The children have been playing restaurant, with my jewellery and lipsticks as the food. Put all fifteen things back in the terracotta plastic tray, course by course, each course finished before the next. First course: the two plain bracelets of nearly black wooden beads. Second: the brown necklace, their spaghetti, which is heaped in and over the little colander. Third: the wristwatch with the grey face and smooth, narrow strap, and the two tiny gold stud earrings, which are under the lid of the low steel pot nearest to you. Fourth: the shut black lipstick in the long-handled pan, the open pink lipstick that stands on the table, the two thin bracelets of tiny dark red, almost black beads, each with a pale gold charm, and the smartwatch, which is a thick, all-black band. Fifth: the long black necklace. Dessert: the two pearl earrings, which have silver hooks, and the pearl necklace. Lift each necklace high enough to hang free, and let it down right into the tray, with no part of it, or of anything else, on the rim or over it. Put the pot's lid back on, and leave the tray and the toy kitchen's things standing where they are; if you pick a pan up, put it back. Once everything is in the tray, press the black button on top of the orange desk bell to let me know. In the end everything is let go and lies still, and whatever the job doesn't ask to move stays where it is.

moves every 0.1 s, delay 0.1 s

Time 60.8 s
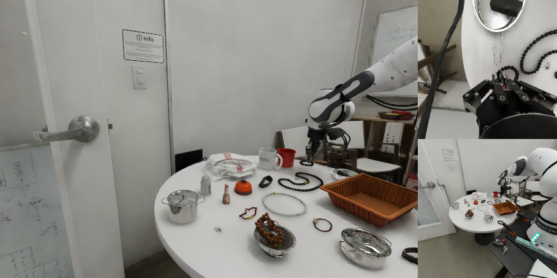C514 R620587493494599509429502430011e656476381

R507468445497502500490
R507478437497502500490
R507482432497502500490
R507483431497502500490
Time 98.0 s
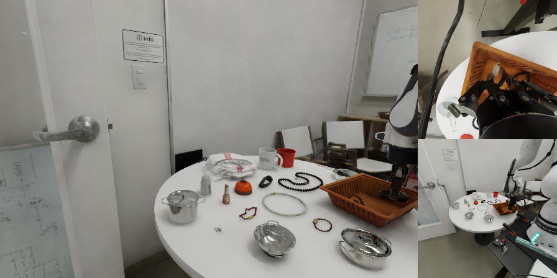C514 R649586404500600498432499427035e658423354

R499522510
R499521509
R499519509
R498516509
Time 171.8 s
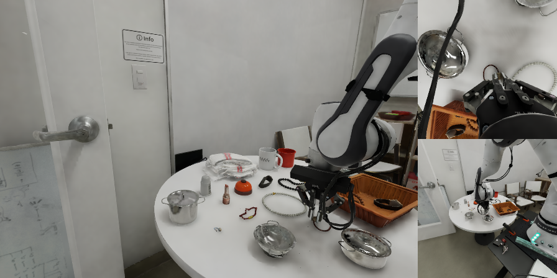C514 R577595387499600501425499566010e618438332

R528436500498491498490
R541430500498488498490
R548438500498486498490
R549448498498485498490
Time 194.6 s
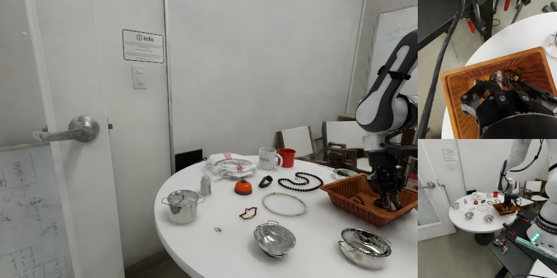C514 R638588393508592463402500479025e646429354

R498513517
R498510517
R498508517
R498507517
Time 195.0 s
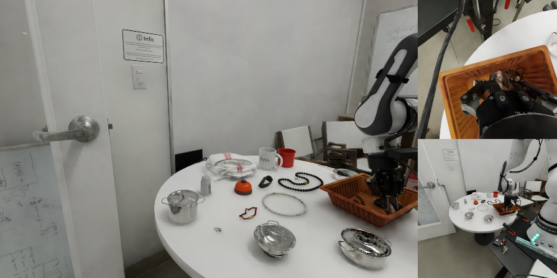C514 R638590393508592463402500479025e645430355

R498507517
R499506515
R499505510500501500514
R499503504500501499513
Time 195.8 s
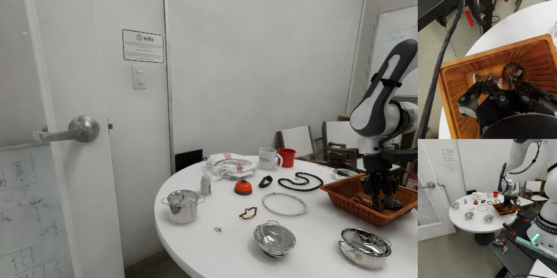C514 R637593398507593464402499480038e645433358

R501497497
R501497497
R501497498
R501497499
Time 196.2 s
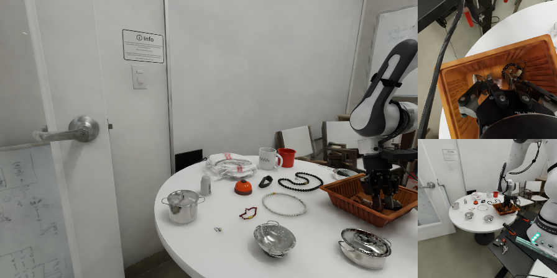C514 R637593398507593463402499481038e645433358

R501497500
R501497500
R501498500
R501498500
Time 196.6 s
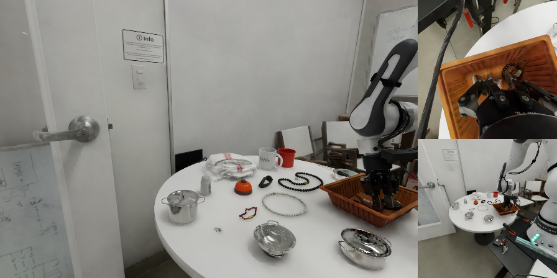C514 R637593397507592463402500481038e645433358

R501498500
R501498500
R501498499
R502499499
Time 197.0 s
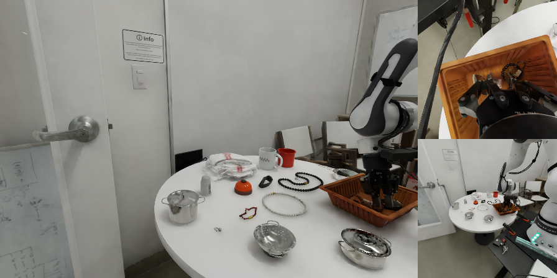C514 R637592398507593463402500480038e645433358

R502500499
R502500499
R501500499
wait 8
R500488500
R500476500
R501460504503508498500
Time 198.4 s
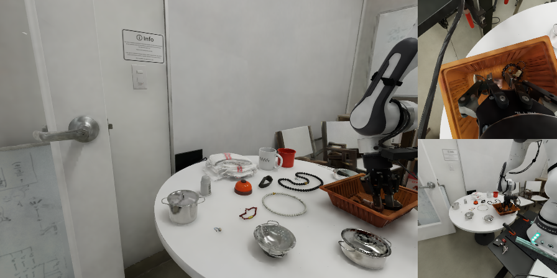C514 R637592397508592463402500480038e645433357

R501449508505515496500
R503456520507519495500
R504468530507521495500
R507483538507522494500
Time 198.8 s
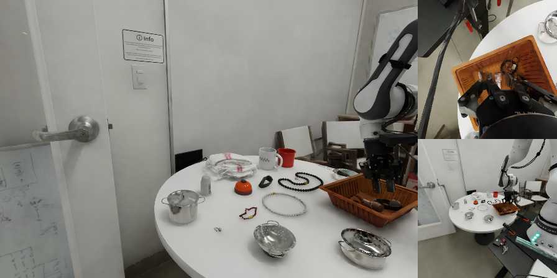C514 R638579402507594467400505494038e648425351

R509494543507523494500
R508501548507523494500
R505504552507523494500
R504508555507524495500
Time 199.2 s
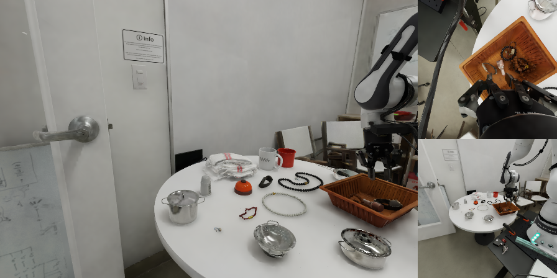C514 R641574413505596473402510518038e650424351

R503511557507524496500
R502514558507524497500
R503515558507524497500
R503516559507525498500
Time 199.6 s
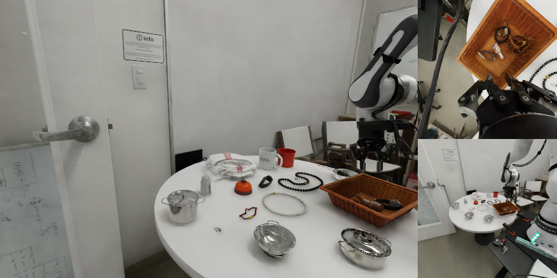C514 R643573425505598479408513538038e648427353

R503517559507525498500
R503518560507525499500
R504519560507525499500
R503521557507524500500
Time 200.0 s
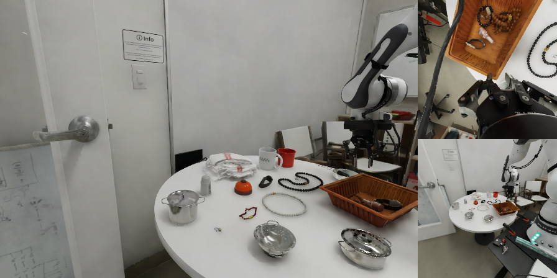C514 R646574441504599486423512563038e646433359

R502521552506521501500
R501521546505518501500
R500522539504515501500
R499522533504512501500
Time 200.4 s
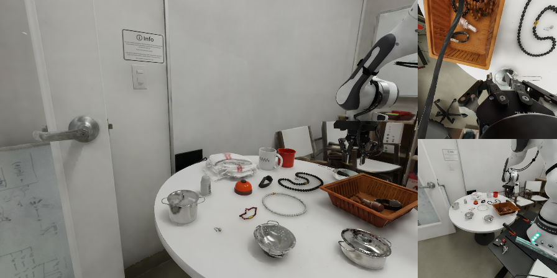C514 R648576453503600492438508578038e645440363

R497521528503510502500
R497520524503508502500
R497518522502507502500
R498518521502506502500
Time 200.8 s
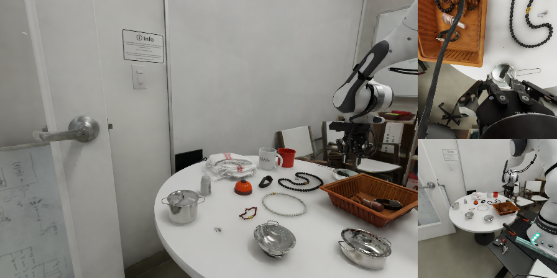C514 R648578458503600494446507584038e645444366

R497517520502506502500
R497517519502506503500
R497517516504511503500
R497516514506517503500
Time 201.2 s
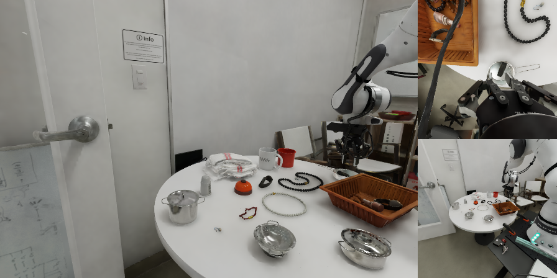C514 R648580461503600495451505587038e644446367

R497515512505514503500
R497514509504509502500
R497513507503504501500
R497512506502503501500
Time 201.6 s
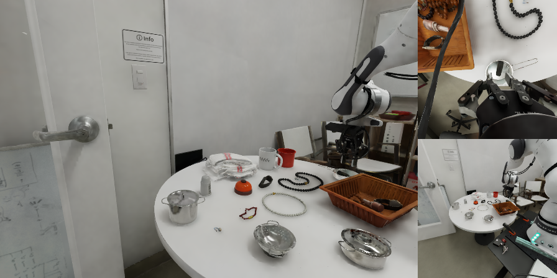C514 R648581463501600498461502592038e644447368

R497512505
R497512505
R497510505
R498508505
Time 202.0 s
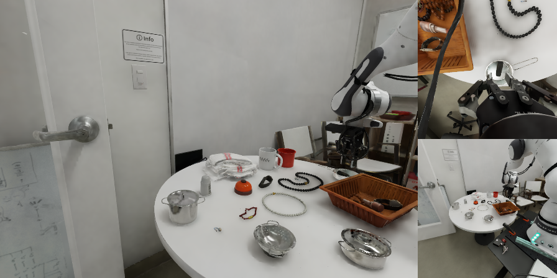C514 R648582463500600499463501593038e644448368

R498504505
R498501504
R499499503
R500498501
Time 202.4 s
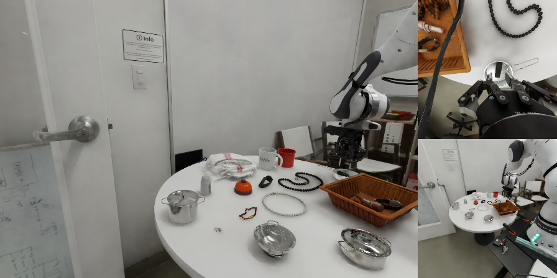C514 R647584464500600500464500593038e643450369

hold
R501499499
R501499498
R501499498
R501499498
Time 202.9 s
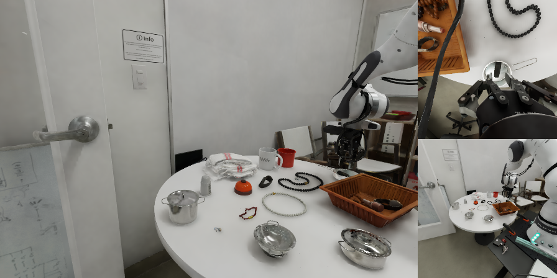C514 R647584465500600500464500593038e643450369

R501499498
R500499498
R500499498
R500499498
R500499498
R500499498
R499499498
R499499498
R499499498
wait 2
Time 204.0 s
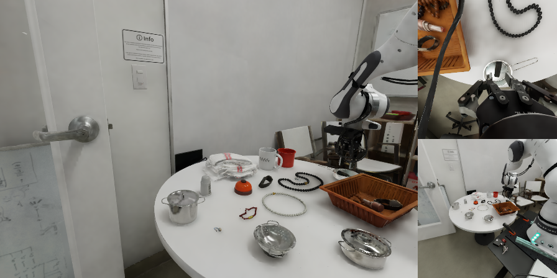C514 R648584465500600500463500593038e643450369

R499508501500497501500
R500516502500496501500
R500518502500496501500
R501522504501496500500
R500523506501497499500
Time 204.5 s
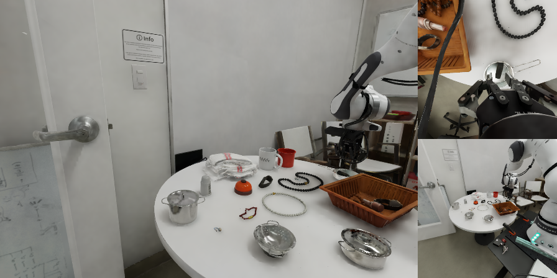C514 R648586463499600498460501592038e644451369

R499522509502497499500
R499521511503497499500
R499520512503497499500
R500517512503498499500
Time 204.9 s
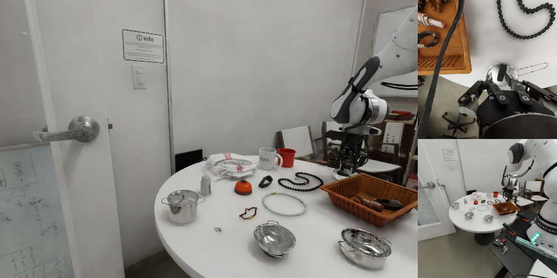C514 R648589463499600497458502591038e644453371

R500516511503499499500
R500517511503500499500
R500517511503500499500
R500515510503500499500
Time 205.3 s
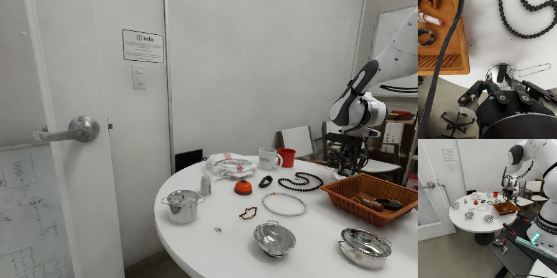C514 R648592463499600497457503590038e644455371

R500513511503500499500
R499510511503500500500
R499509511503500500500
R499508510503500500500
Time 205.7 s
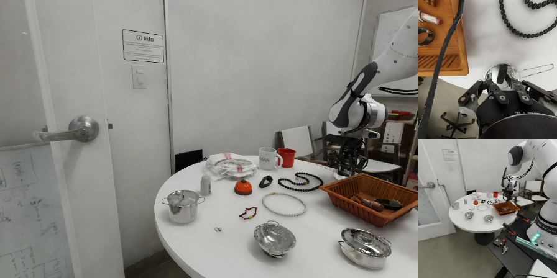C514 R648593463499600497457503590038e644456372

R500508509503500499500
R500508508503500499462
R500507505502500499462
R500504503501500500464
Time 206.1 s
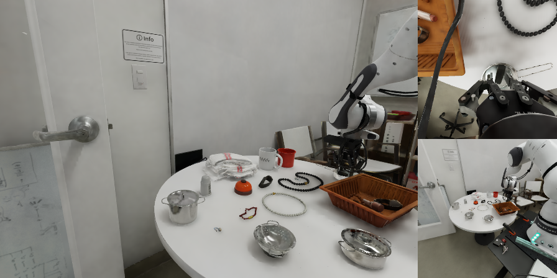C514 R648595465499600499456501590030e644457373

R500501502501500500474
R500500501500500500479
R500500500500500500479
R500500499500500500479
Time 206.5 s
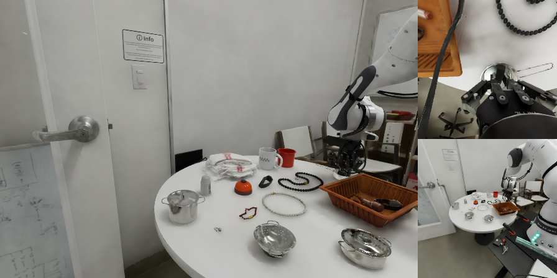C514 R648596466500600500456500590020e644458373

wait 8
R500487499
R500475499
R500457499500493500490
R501440497499486500490
R499433481498480499490
R496433463497478498490
